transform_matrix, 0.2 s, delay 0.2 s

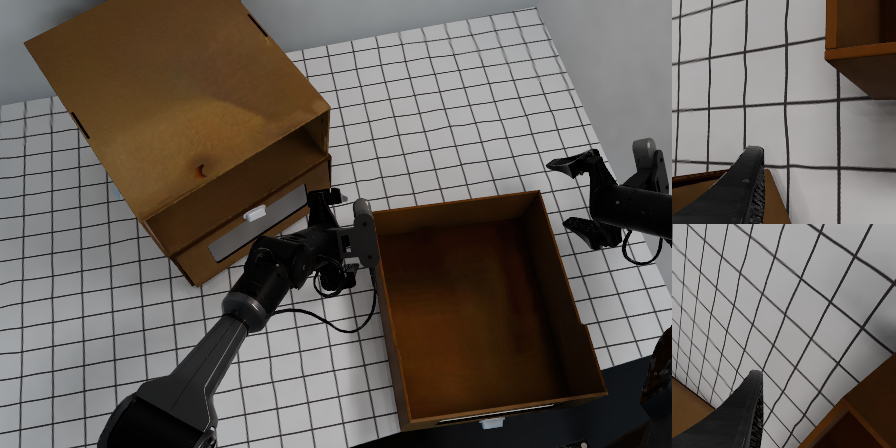R 398 -423 121, 61 32 -72, -68 -25 -69, 99. L 422 -79 83, 39 -48 -78, -89 2 -46, 99. Camera 85 11 968, 37 -8 -92, -22 -98 0
right matrix: 0.403 -0.681 0.611 0.398 -0.913 -0.249 0.325 -0.423 -0.069 -0.689 -0.722 0.121; gripper: 0.099
left matrix: -0.239 -0.888 0.393 0.422 -0.877 0.024 -0.480 -0.079 0.417 -0.460 -0.784 0.083; gripper: 0.099

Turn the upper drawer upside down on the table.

right matrix: 0.333 -0.722 0.607 0.416 -0.918 -0.100 0.384 -0.421 -0.216 -0.685 -0.696 0.103; gripper: 0.100
left matrix: -0.410 -0.783 0.467 0.441 -0.857 0.157 -0.490 -0.092 0.311 -0.602 -0.736 0.089; gripper: 0.100
